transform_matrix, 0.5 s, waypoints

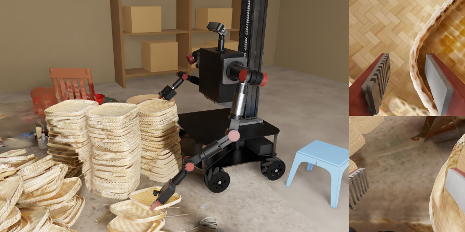R 303 -400 376, 76 0 -65, 0 -100 -1, 70. L 588 429 84, 66 -9 -74, -39 -89 -24, 32. Camera 943 1738 1088, -32 -88 -34, -94 34 0
right matrix: 0.655 0.001 0.756 0.303 -0.003 -1.000 0.004 -0.400 0.756 -0.005 -0.655 0.376; gripper: 0.070
left matrix: 0.640 -0.389 0.663 0.588 -0.447 -0.890 -0.091 0.429 0.625 -0.238 -0.743 0.084; gripper: 0.032

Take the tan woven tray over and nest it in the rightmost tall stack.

right matrix: 0.656 0.001 0.755 0.303 -0.003 -1.000 0.004 -0.400 0.755 -0.005 -0.656 0.376
left matrix: 0.635 -0.386 0.669 0.594 -0.447 -0.890 -0.090 0.425 0.630 -0.242 -0.737 0.078; gripper: 0.000
